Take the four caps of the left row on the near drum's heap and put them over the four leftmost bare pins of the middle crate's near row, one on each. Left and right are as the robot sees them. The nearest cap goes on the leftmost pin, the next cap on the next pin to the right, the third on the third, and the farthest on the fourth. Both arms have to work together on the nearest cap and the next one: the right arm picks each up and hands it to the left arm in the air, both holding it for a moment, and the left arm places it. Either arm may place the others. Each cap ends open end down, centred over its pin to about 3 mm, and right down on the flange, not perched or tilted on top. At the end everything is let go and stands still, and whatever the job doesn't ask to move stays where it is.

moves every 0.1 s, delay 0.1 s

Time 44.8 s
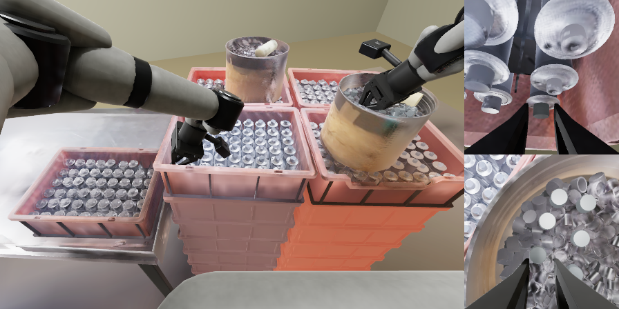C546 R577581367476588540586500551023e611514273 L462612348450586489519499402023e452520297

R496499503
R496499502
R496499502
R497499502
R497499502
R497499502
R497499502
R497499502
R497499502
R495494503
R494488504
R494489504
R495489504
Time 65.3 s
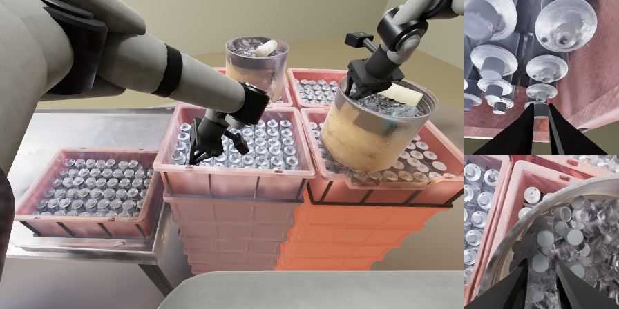C546 R574580377490593535596499528025e593507286 L474609348450586490518499402013e461517300

R500503499 Le504496500
R501502499e497497500 L499497502
R501501499 L501497502
L501497502
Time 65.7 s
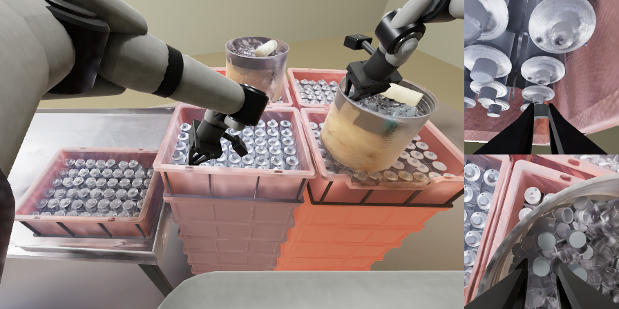C546 R574581377490593535596500528025e593507286 L473610347450586489519498402013e461517300

L501497501
L500497501
L500498501
hold
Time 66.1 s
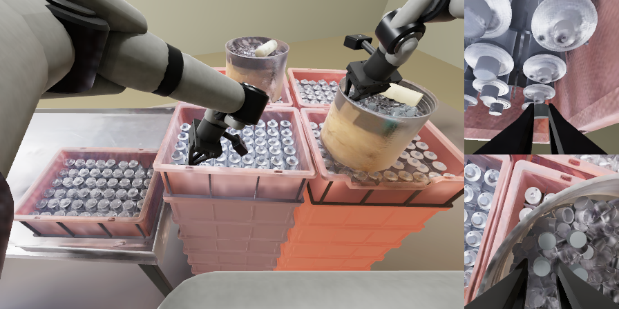C546 R574581376490593535596500528025e593506286 L473610347450586489519499402013e462517299

hold
L501499501
L501499501
L501500501
L501501501
L501502501
L501502500
L501503500
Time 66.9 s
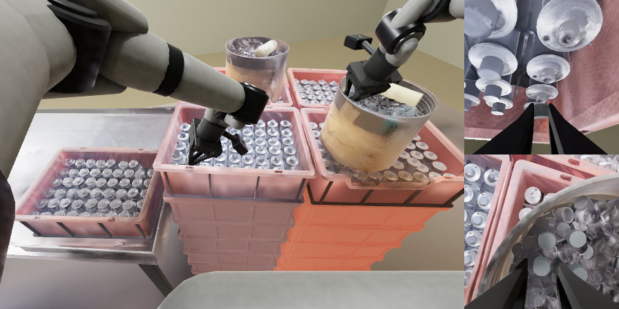C546 R574581376490593535596500528025e593506286 L473610348450586489519499402013e462517300

L501504500
L501505500
L501506499e506502502
L500504500e506500502
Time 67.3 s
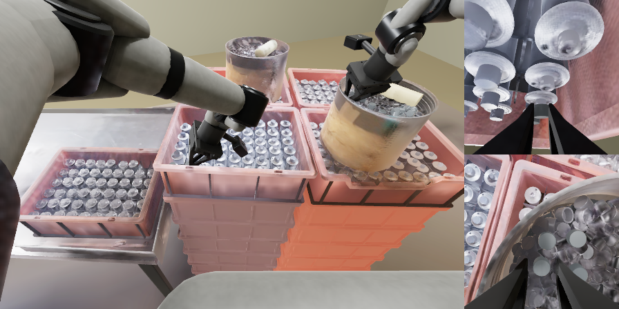C546 R574581376490593535596500528025e593506286 L474612348451586490519499402013e462518300

L500502499
L500500500
L500500500
hold
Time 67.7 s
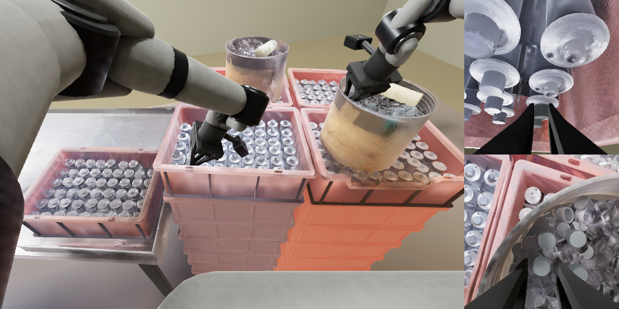C546 R574581376490593535596500528025e593506286 L474612349450586490519500402013e463518300

hold
L500501498
R500499500500501500483 L500501498500500500514
R500499500500501500483 L500500498500500500510
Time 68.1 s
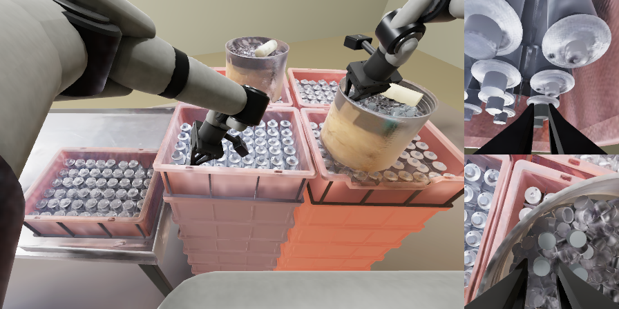C546 R573581376489593534596501528017e593506286 L474612349450586490519500402017e463518300

R501499500500500499492 L499499499500500500506
R502499500500500499495
R502499500500500499495
R501499500500500500495
